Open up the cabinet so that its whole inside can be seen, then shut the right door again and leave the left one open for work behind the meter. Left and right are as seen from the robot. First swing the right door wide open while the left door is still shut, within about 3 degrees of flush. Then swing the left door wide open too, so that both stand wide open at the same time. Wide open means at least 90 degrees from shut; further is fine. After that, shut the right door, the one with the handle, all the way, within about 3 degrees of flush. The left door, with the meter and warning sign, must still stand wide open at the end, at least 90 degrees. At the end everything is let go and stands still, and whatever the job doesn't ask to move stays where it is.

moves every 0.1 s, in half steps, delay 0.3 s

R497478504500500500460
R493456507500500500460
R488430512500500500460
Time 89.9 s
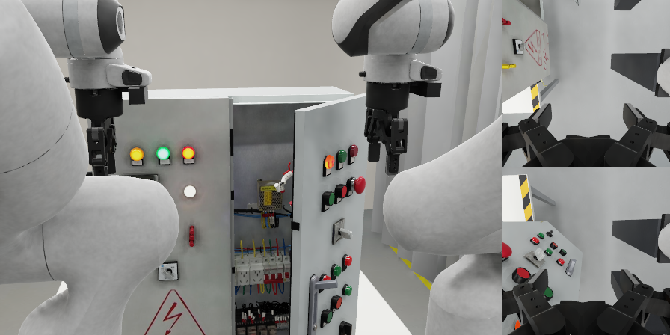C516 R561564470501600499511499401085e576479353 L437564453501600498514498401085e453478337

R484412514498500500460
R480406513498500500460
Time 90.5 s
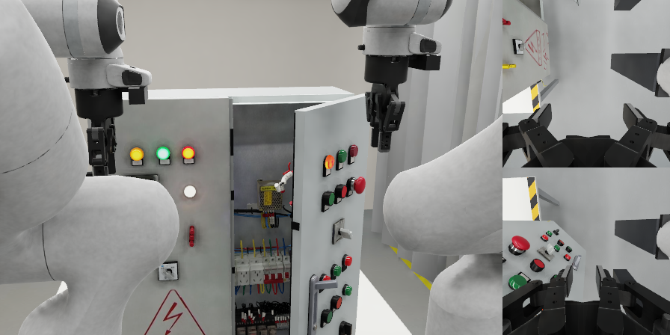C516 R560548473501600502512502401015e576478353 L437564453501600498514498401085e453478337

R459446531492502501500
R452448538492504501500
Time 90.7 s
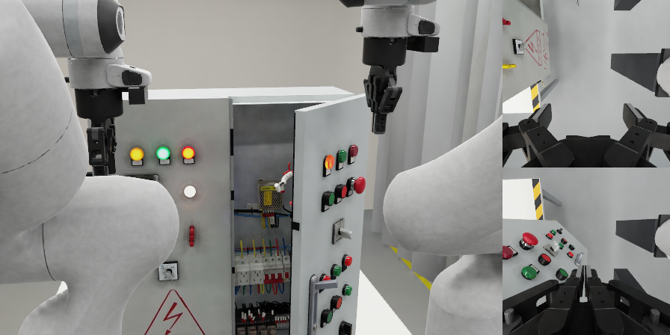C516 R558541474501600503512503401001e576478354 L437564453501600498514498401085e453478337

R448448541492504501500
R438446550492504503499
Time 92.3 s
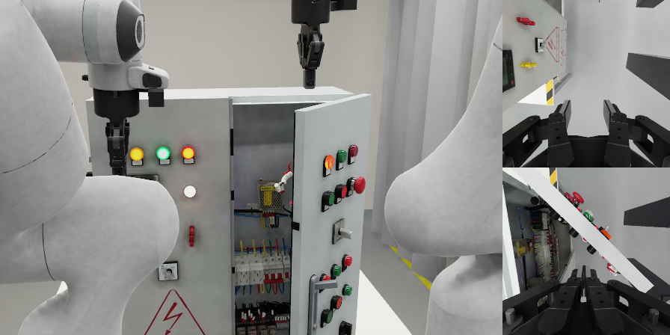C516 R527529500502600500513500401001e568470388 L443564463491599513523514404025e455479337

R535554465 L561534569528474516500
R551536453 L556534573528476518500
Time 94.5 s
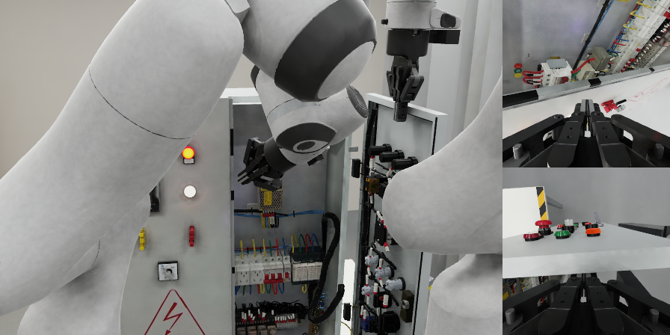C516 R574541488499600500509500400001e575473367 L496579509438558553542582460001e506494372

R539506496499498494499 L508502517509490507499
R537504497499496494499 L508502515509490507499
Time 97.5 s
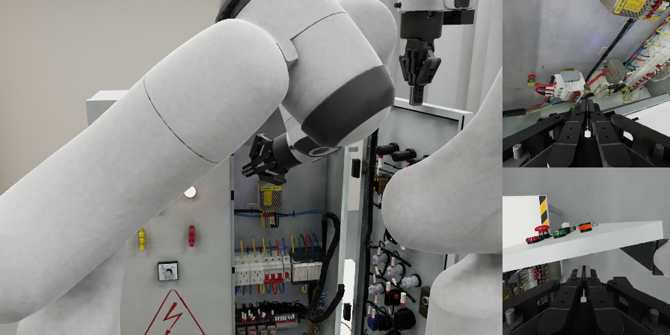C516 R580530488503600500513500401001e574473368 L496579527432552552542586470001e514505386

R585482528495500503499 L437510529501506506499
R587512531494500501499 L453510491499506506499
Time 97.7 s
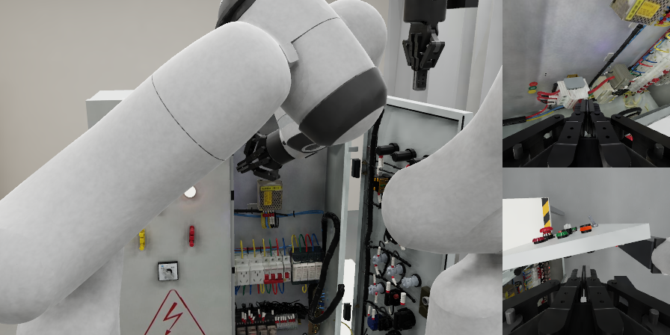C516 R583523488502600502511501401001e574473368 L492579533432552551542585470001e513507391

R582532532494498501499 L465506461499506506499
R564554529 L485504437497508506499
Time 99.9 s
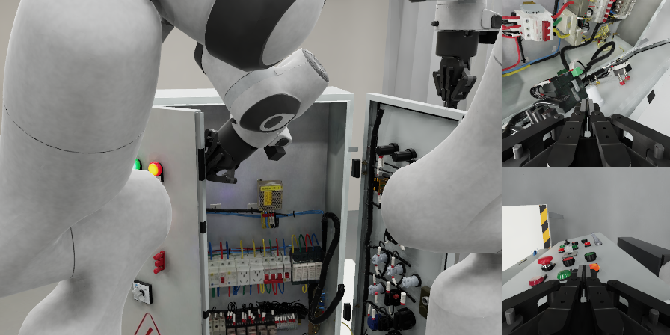C516 R599542493501600500512500401001e576471376 L471570480438570536535566433002e486484348

L423484418479512505499
L421480418481512505499
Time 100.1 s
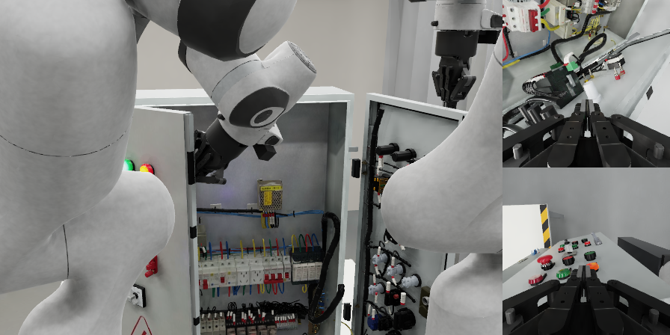C516 R599542493501600500512500401001e576471375 L467570476439572533535561429002e482483345

L419478420481514505499
L416478423481514503499
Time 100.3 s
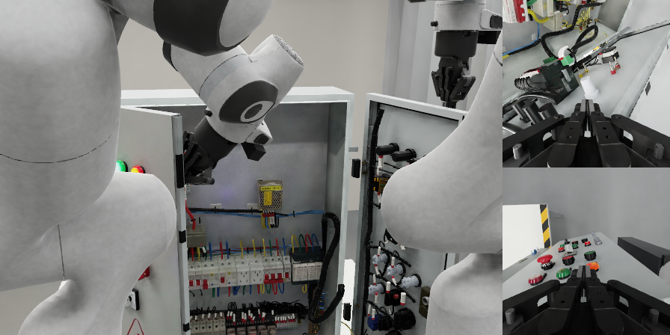C516 R599542493501600500512500401001e576471375 L461570469440575528533555423002e478483341

L414480425481514503499
L411480429479514503499
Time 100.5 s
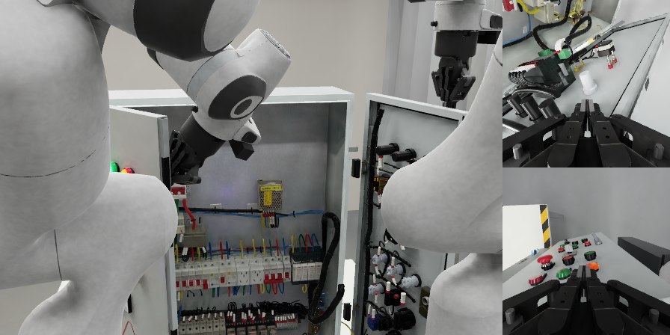C516 R599542493501600500511500401001e576471375 L456568465441576525532551420002e475484336

L411482433479514503499
L408482440479514503499
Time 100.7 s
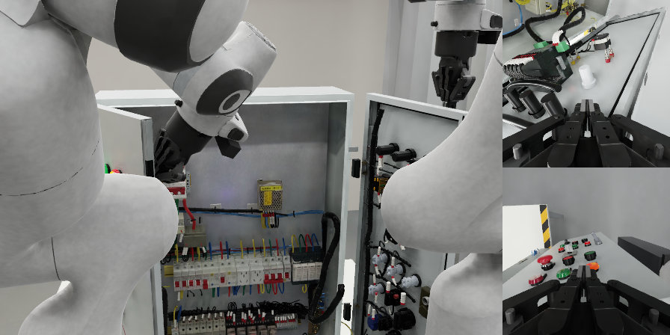C516 R599542493501600500511500401001e576471375 L450566460441578522530547417002e473486331

L405484446479514505499
L404484450479514505499
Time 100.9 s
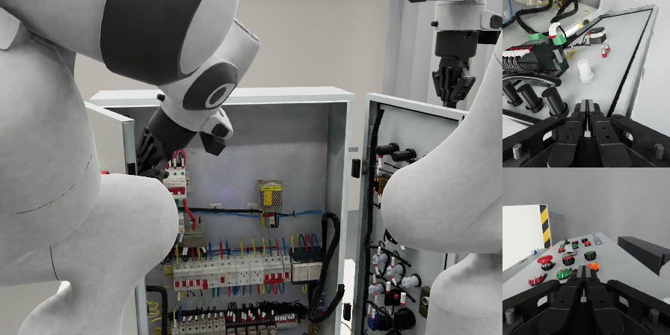C516 R599542493500600500511500401001e576471375 L444565456442579519529542414002e471488327

L399482455477514507499
L395482461477514507499
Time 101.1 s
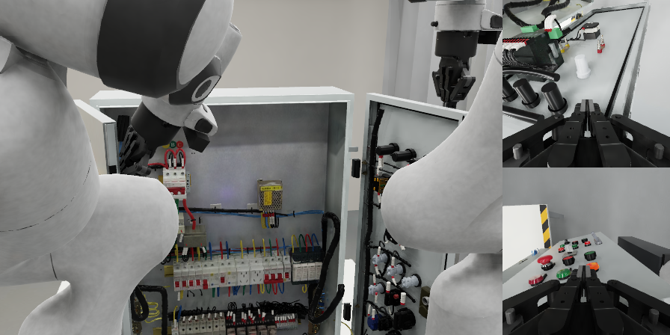C516 R599542493500600500511500401001e576471375 L438563452443581516528537411002e470490325

L392480466477514507499
L397482473479512507499
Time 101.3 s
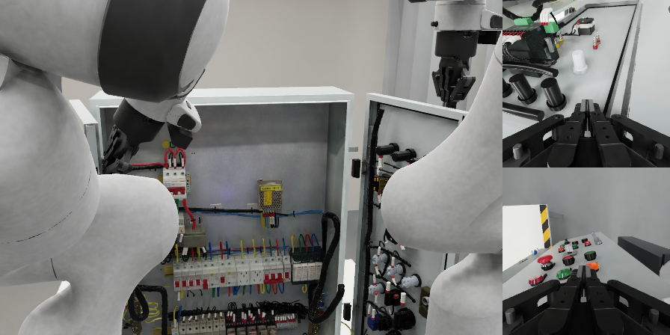C516 R599542493500600500511500401001e576471375 L432562450444582513526532409002e469491323

L408484479481512507499e497490510
L423486485483510508499e494488513
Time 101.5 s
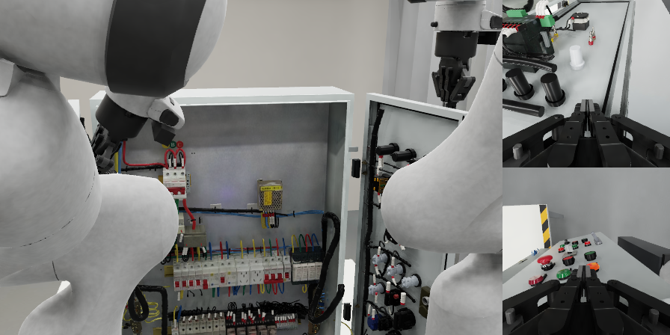C516 R599542493501600500511500401001e576471376 L425560448445583510524526407002e469491323

L439488491483510508499
L452490495485510506499
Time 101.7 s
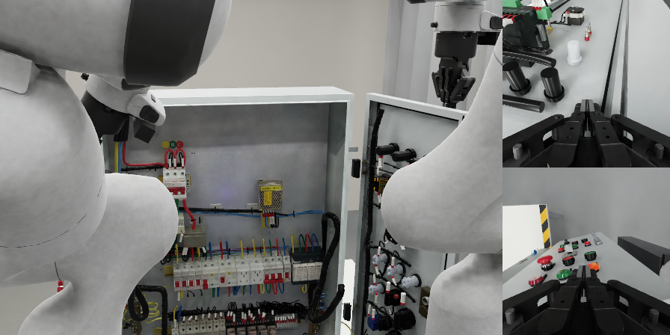C516 R599542493501600500511500401001e576471376 L418559446445583507522523405001e470490324

L458494498485508506499
L467498501487508506499
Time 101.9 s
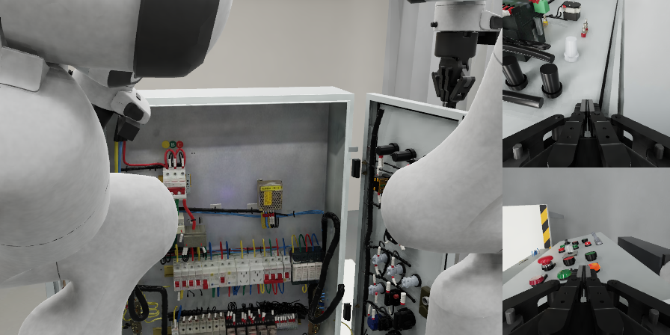C516 R599542494501600500511500401001e576471376 L413558445444583506521520404001e470490324

L469500504487506504499
L469500504487506504499
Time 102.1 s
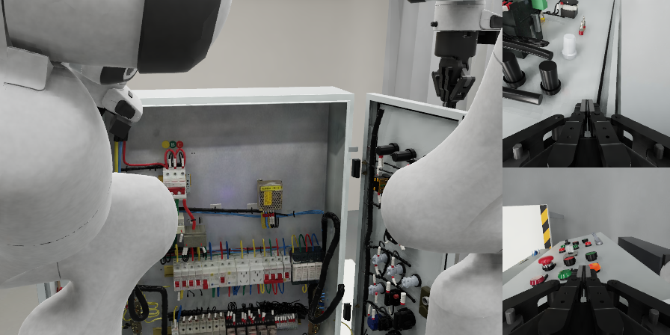C516 R599542494501600500511500401001e576471376 L411557444444583505520519404001e470490324

L467500505487506504499
L465498505487506504499
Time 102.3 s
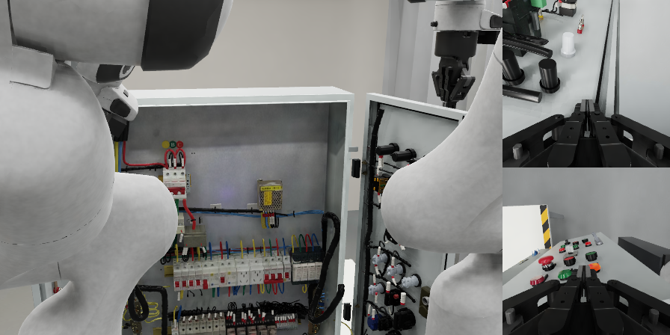C516 R599542494501600500511500401001e576471376 L410557444444583504519518403001e470490325

L465498505487506504499
L471498504489506505499
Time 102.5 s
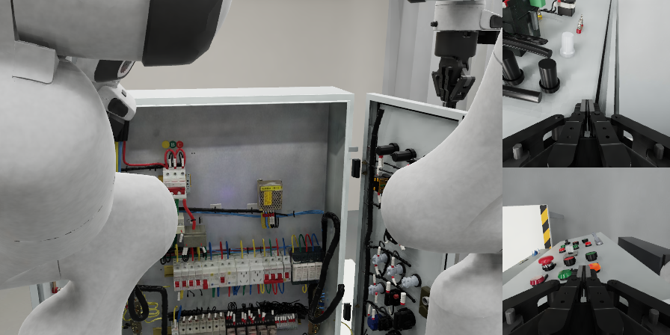C516 R599542494501600500511500401001e576471376 L409557444444583503519517403001e470489325

L475498504491506507499e483482518
L481500503491506507499
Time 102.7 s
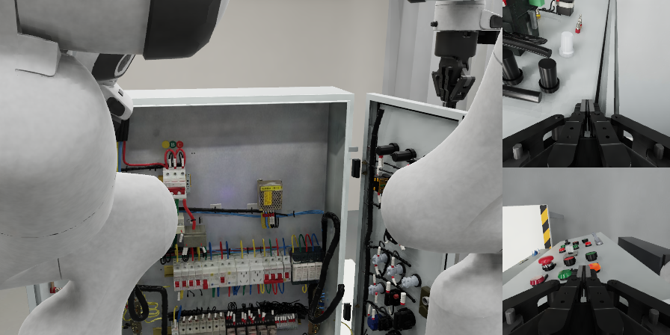C516 R599542494501600500511500401001e576471376 L408557444444583503519515403001e469488326

L483500504491506505499
L488500502493506505499
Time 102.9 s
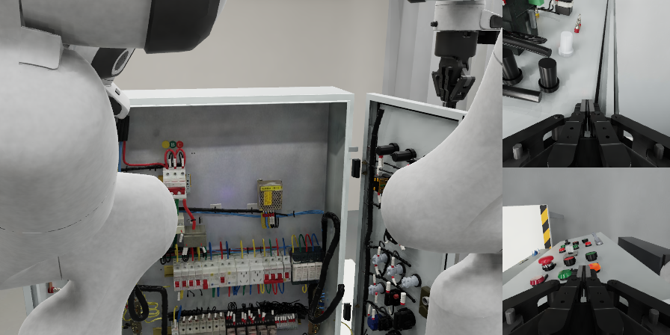C516 R599542494501600500511500401001e576471376 L407557444444583502518515403001e469488327

L488500502493506505499
L490500503493504503499
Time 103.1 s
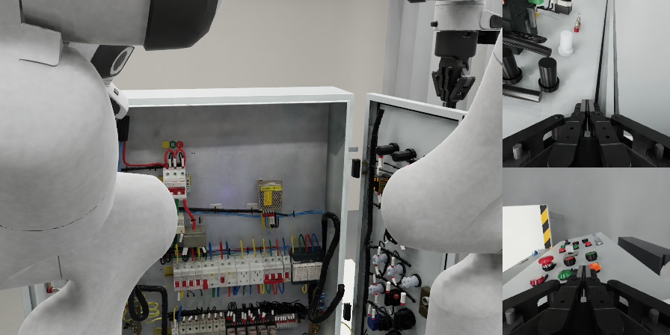C516 R599542494501600500511500401001e576471376 L406557444444583502518514403001e469488327

L495500503
hold
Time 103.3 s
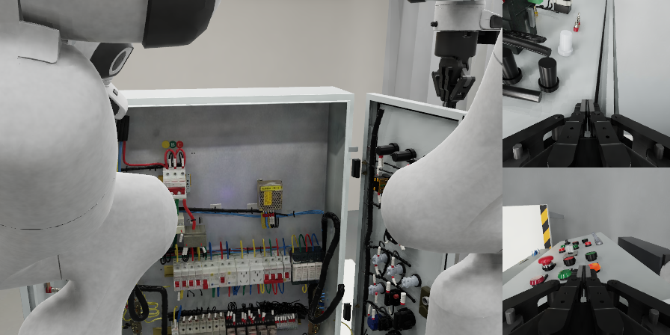C516 R599542494501600500511500401001e576471376 L405557444443582501517514402001e468487328

hold
L504502503
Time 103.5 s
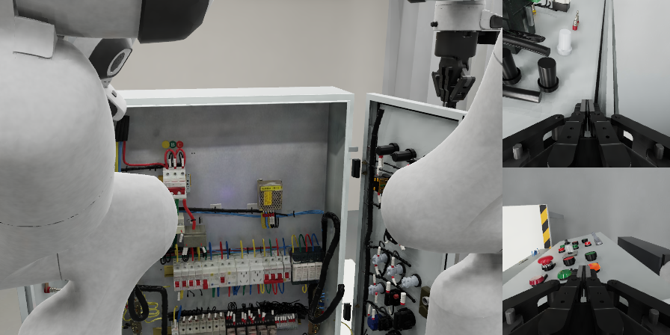C516 R599542494501600500511500401001e576471376 L404557445443582501516512402001e468486328

L504504501
L504504501
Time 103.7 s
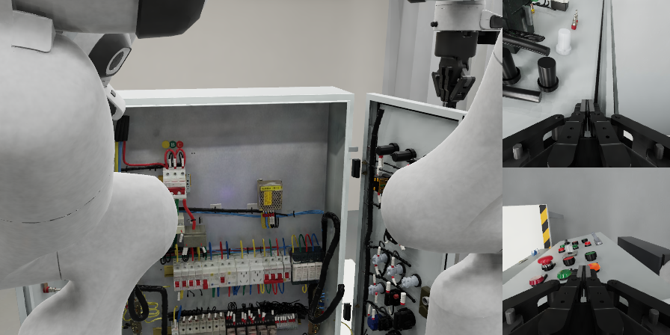C516 R599542494501600500511500401001e576471376 L404556445442582500516511402001e467486329

L502504500
L502504500
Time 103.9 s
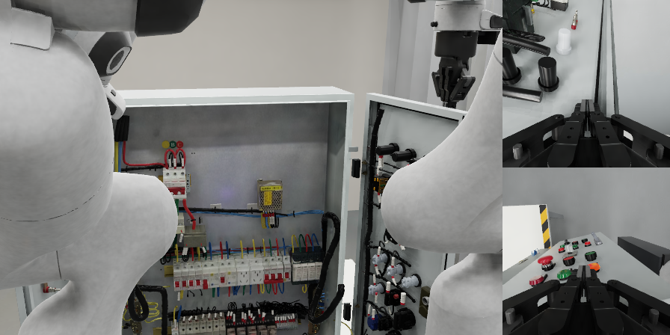C516 R599542494501600500511499401001e576471376 L404556445442582500516511402001e467486329

L502504500
L502504498
R493500495 L508500499
R485500492 L516496498
R460500482 L539482497
R437498473 L561468497
R420498464 L577450497502498500540
R412498455 L583436498506498501540
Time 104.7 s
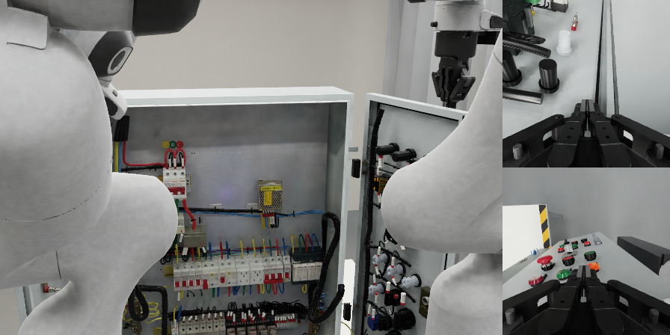C516 R599542493501600499511499401001e576471376 L405556445442582500515510402001e466486329

R408498450 L576430495508496501540
R398498449505502505499 L566428489508496499540
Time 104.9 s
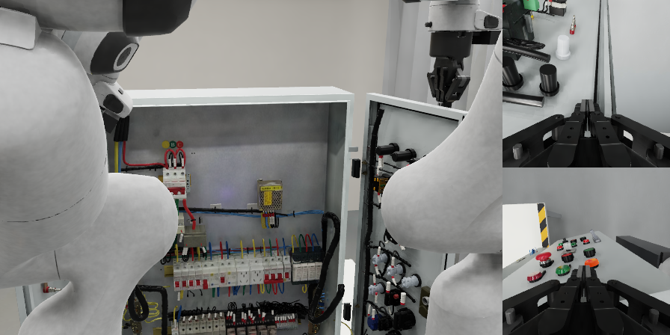C516 R594542493502600498511497401001e576471375 L410554445443582499514509401004e465486328

R390498452505502505499 L552436487508496499540
R383498457505502507499 L542444486506496499540
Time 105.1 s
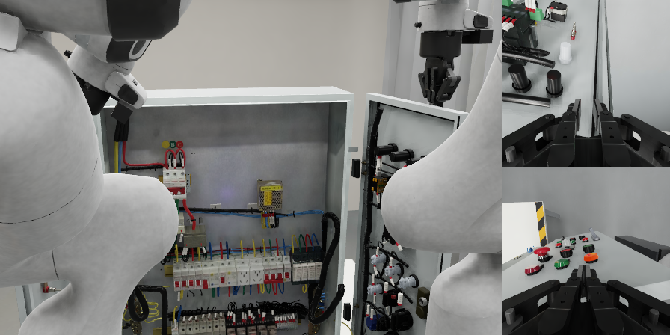C516 R590542491503600497511497401001e575472373 L416550446442582499514509401030e465486327

R380498463505502507499 L532460486506496499529
R379500468505502509499 L526472486506496499516
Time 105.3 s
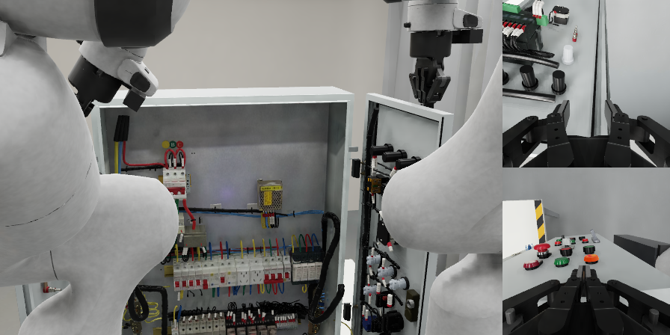C516 R584542488504600497511497401001e575472370 L419545446442581499514509401056e464487326

R380500477503500508499 L520484487504496499500
R381500483503500508499 L516492486504496499500
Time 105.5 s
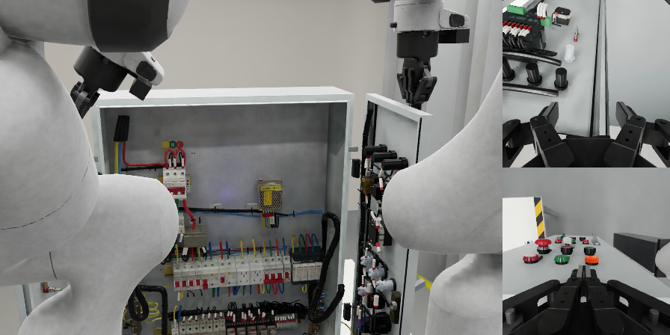C516 R576542487505600498511497401001e574473368 L421541446442581500514510401082e464487326

R382500489503502508499 L514496486504496499500
R383500497503502508499 L514496488505496497500
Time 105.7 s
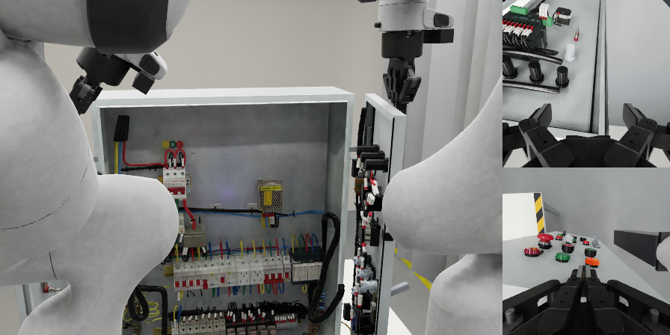C516 R569542486505600498511498401001e574473368 L422540446442581500514510402085e464487326

R383500509503502508499 L514496488505496497500
R386500522501502508499 L514496488506498499500
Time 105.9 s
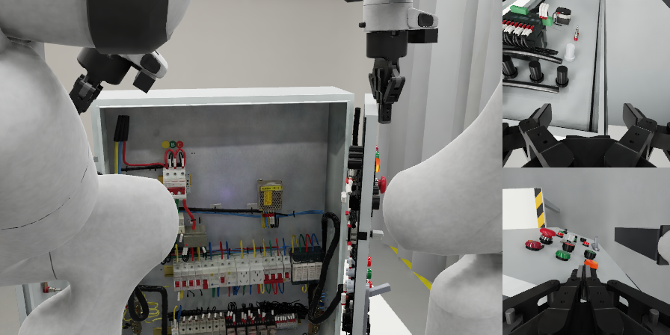C516 R561542486505600499511498401001e574473367 L422540446441581499514510402085e464487326

R387502538501502510499 L510494489506498499500
R388504549501500510499 L505494491
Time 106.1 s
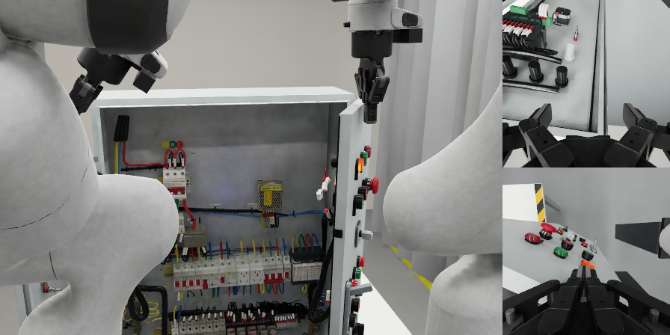C516 R554542485505600499511499401001e573473368 L422540446442582499515509402085e464487326

R388506559499500510499 L499498490
R388506565499502510499 L495502493
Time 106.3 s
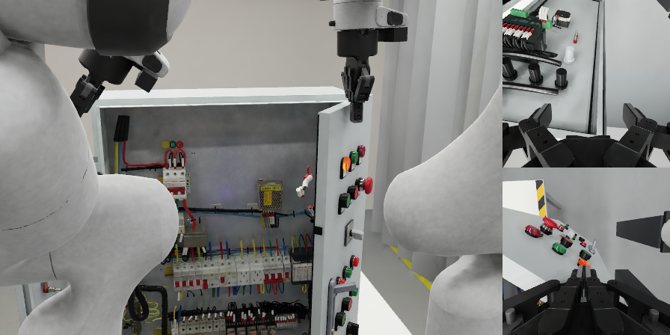C516 R549541486505600500511499401001e573472369 L423540446443582500515510402085e465487326

R391506571499502510499 L494506497
R392506575499502510499 L496508499
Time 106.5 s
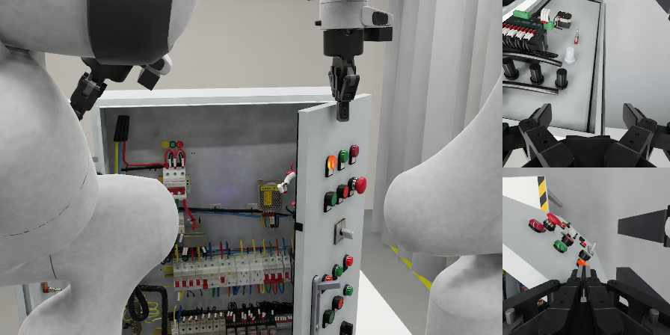C516 R542541489505600500511499401001e571471374 L424538445443582501515512402085e465489324

R398506580499502510499 L497508504
R401506583499502510499 L499504506
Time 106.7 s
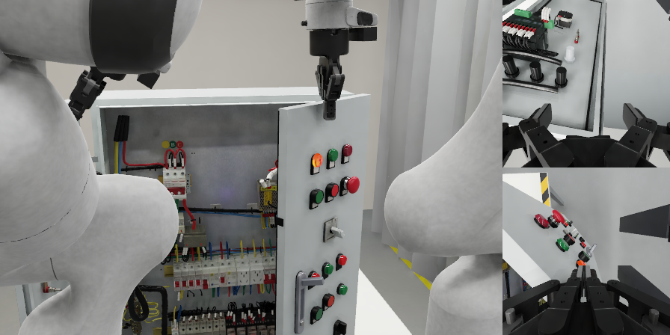C516 R536541493505600500511499401001e570470379 L424538444443582501516512402085e466490323

R409506586499502508499 L501502506
R415506587501500508499 L501500508
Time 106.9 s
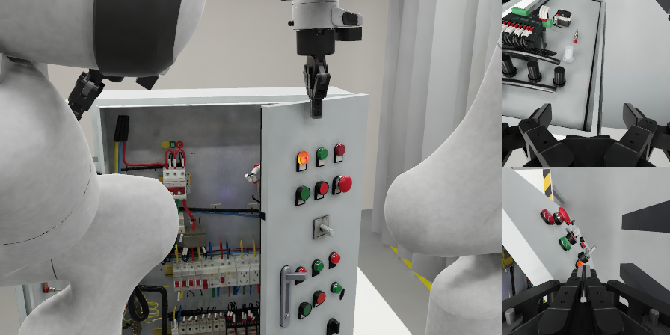C516 R530541498505600499511499401001e568470386 L423539444443582500516512402085e466490323

R426506582501500506499 L501500506
R436506578 L501500506
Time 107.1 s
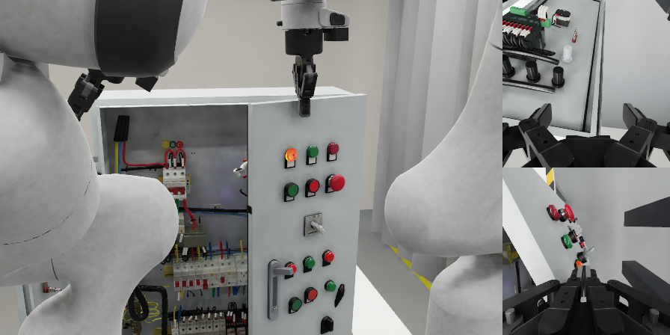C516 R526541502504600499511499401001e567470391 L423539443442582500516512402085e466490323

R450504566
R462502553
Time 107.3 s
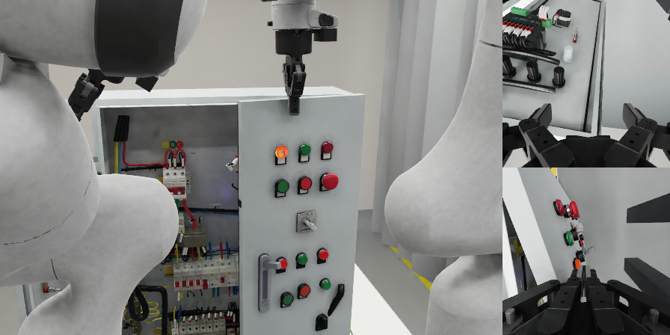C516 R521542508503600499511499401001e566470397 L423539444442582501516512402085e466490323

R475500537
R483498522
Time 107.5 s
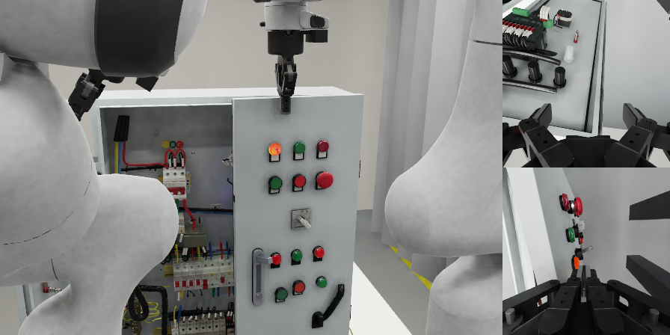C516 R517542514501600499511499401001e564471404 L424539444442582501516512402085e466490323

R489482506
R490466499
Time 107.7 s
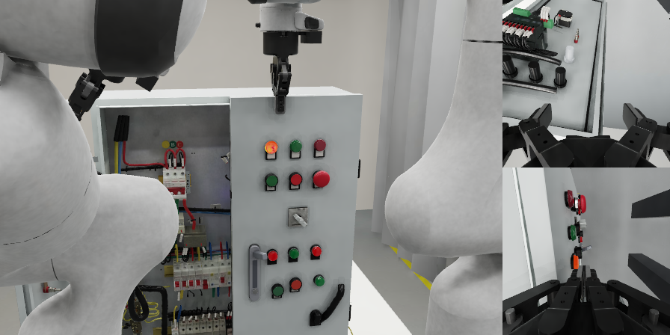C516 R515542517501600498511498401001e563472407 L424539444442582501516512402085e466490323

R492440487504502501540
R496424473502502500540
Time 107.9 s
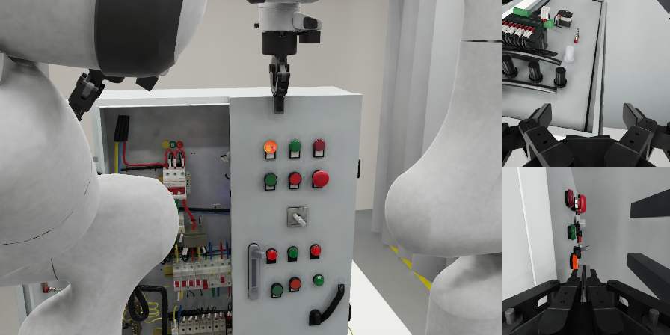C516 R515542517501600498511498401001e563472408 L424539444442582501516512402085e466490323

R498424469502502500540
R499428467502502500540
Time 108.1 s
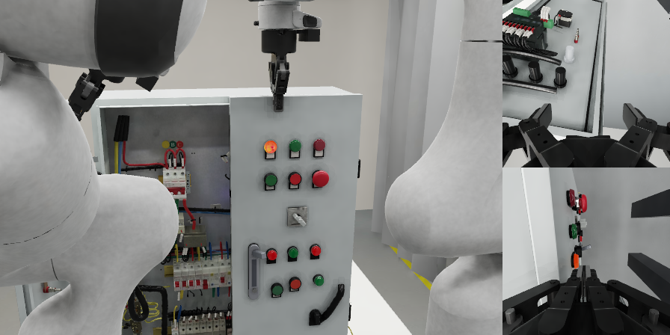C516 R514540517501600498511498401002e563472408 L424539444442582501516512402085e466490323

R498438469502500500540
R498450471502500500540
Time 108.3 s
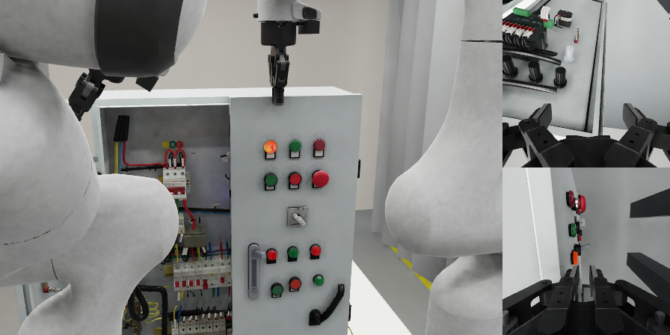C516 R515535516501600498511498401026e563472407 L424539444442582501516512402085e466490323

R497458475502500502536
R497466479502502502524
